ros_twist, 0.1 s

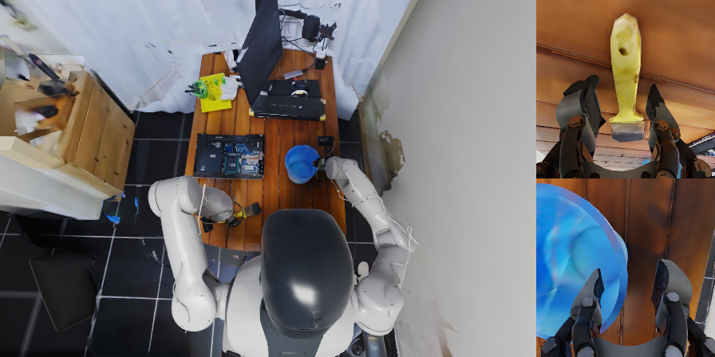R 561 -167 123, 49 16 -86, 9 -99 -14, 56. L 316 235 15, 2 -7 -100, 94 35 0, 47. Camera 75 50 1242, 34 2 -94, 3 -100 -1

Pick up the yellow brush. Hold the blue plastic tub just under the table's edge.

right_twist: {linear: {x: -0.004, y: 0.008, z: -0.005}, angular: {x: 0.01, y: 0.02, z: -0.02}}
right_gripper: {position: 0.015}
left_twist: {linear: {x: 0.001, y: 0.007, z: -0.003}, angular: {x: -0.01, y: 0.03, z: 0.04}}
left_gripper: {position: 0.003}
